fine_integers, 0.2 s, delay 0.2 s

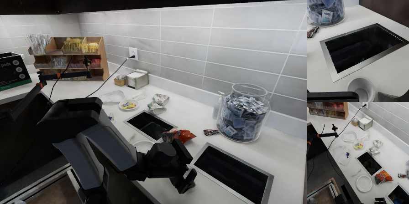R 293 -172 22, 82 -37 -44, -42 -91 -1, 71. Camera -54 -352 575, 60 63 -49, 72 -69 -2
29270,-17186,2207,24325,-5365,15218,7050

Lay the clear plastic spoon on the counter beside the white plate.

28849,-16903,6176,24490,-5443,15064,7023
